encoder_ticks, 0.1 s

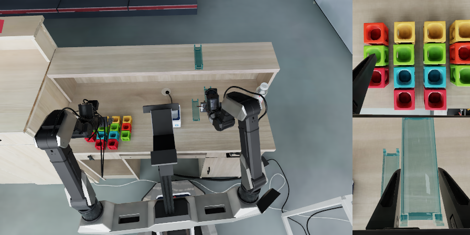R joints 20 114 -35 -62 -23 8, 438 -245 148, 83 -7 -55, -9 -100 -2, 40. L joints -3 98 -36 -29 -1 2, 391 316 158, 64 -6 -76, -10 -100 0, 105. Camera -190 -30 1108, 50 -3 -87, -10 -99 -2
2280,3343,1654,1341,1782,2139,40,2017,3167,1644,1722,2040,2074,105

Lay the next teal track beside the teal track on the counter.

2266,3439,1661,1234,1795,2133,28,2017,3167,1644,1722,2040,2074,106
